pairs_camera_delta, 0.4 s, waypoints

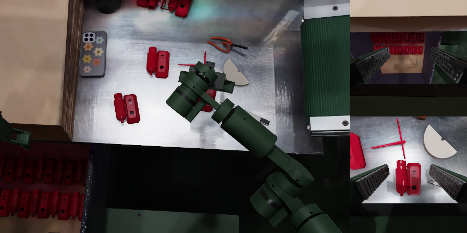R 95 -97 1221, 8 0 100, 97 22 -8, 85. L -439 79 1088, 2 34 94, 100 5 -4, 85. Camera 1157, 0 -33 -95

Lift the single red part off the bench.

R: position x=-1 y=+9 z=+21 rotation rx=-1.4 ry=-0.7 rz=-0.3
